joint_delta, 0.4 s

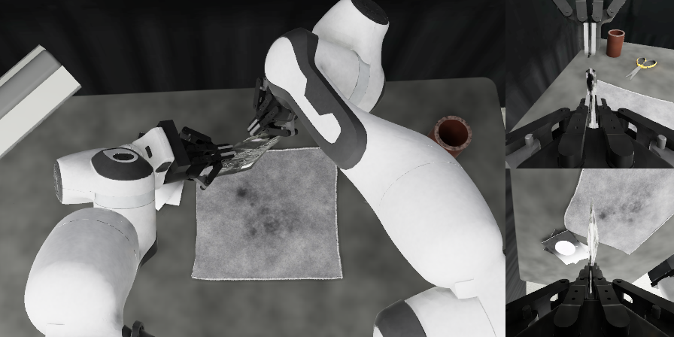R joints 22 20 -8 -101 38 111 18, 574 22 259, -20 51 -84, -92 -39 -2, 2. L joints -18 9 17 -135 -89 125 92, 545 87 204, 30 -81 -51, -94 -35 0, 6. Camera 152 49 1268, 32 -1 -95, -4 -100 0

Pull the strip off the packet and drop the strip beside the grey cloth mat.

R520549461543356554561498 L500500500502500498500494
